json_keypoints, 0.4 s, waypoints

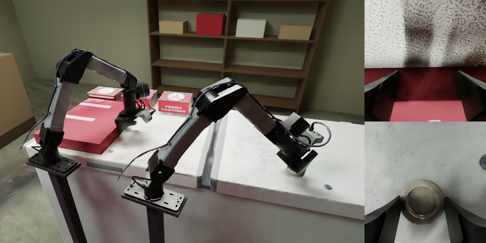R 334 -678 22, 44 -58 -68, -80 -60 0, 63. L 333 110 29, -3 0 -100, -99 -14 3, 86. Camera -477 -523 603, 81 33 -48, 38 -93 1
{"right": {"points": [280.8, -607.6, 103.6, 366.7, -652.6, 21.6, 300.3, -702.7, 21.7]}, "left": {"points": [336.1, 109.8, 148.7, 280.3, 102.5, 30.2, 385.0, 117.7, 27.2]}}

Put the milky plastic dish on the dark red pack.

{"right": {"points": [251.1, -569.1, 176.4, 328.9, -617.9, 92.5, 276.8, -657.2, 92.4]}, "left": {"points": [340.6, 85.0, 202.9, 289.6, 77.2, 82.1, 395.5, 92.3, 83.8]}}
